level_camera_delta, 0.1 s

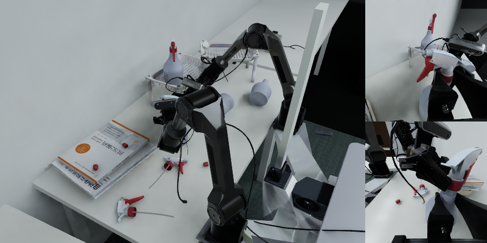R -19 709 948, -56 28 -78, -82 -5 57, 33. L -25 671 936, 5 10 99, 99 -14 -3, 30. Camera 834, 0 62 79, 100 0 0

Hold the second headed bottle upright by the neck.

R499502501502501499467 L501514501494501509493
